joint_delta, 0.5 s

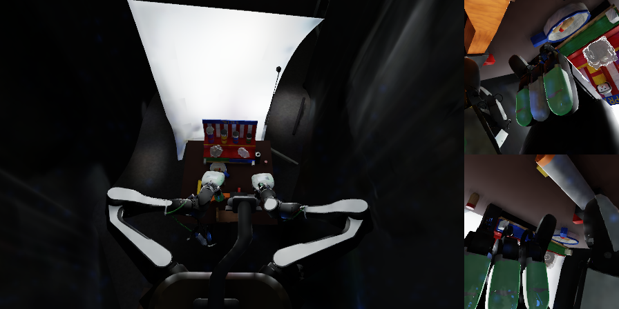R joints -35 -51 30 -99 -54 55, 356 -133 59, 3 68 -73, -100 3 -1, 37, tips 46 103 68, 47 41 74, 21 76 6, 35 74 -11, 48 72 -25. L joints 30 -72 36 -84 -63 125, 365 20 62, -2 -64 -77, 100 -3 0, 37, tips 30 -102 74, 31 -38 76, 20 -73 13, 36 -71 1, 49 -73 -16. Camera -101 -20 1123, 54 0 -84, 0 -100 1

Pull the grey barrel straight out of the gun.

R463471523467490537507t500499500i500500500 L531476524534501474506t500500500i500500500
